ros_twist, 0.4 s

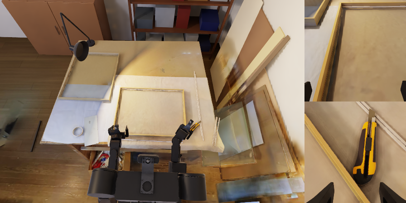R 440 -280 88, 54 -41 -74, -62 -79 -1, 51. L 442 234 102, 93 0 -36, 0 -100 0, 99. Camera -96 -19 1330, 53 1 -85, 3 -100 1

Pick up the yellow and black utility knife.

right_twist: {linear: {x: 0.069, y: -0.079, z: -0.084}, angular: {x: 0.11, y: 0.13, z: -0.06}}
right_gripper: {position: 0.050}
left_twist: {linear: {x: 0.000, y: 0.000, z: 0.000}, angular: {x: 0.00, y: 0.00, z: 0.00}}
left_gripper: {position: 0.099}
